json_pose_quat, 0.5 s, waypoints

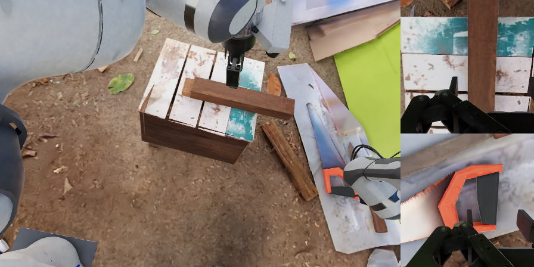R 419 -680 -169, 7 -21 -98, -100 -4 -6, 57. L 542 -81 152, -5 -28 -96, -100 3 4, 84. Camera 148 45 732, 34 -11 -93, 19 -97 18
{"right": {"position": [0.419, -0.680, -0.169], "rotation": [0.049, 0.714, -0.692, 0.098], "gripper": 0.057}, "left": {"position": [0.542, -0.081, 0.152], "rotation": [0.115, 0.690, -0.709, 0.082], "gripper": 0.084}}

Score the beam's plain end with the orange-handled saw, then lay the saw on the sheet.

{"right": {"position": [0.418, -0.679, -0.167], "rotation": [0.050, 0.714, -0.691, 0.094]}, "left": {"position": [0.543, -0.083, 0.151], "rotation": [0.119, 0.691, -0.708, 0.084], "gripper": 0.085}}
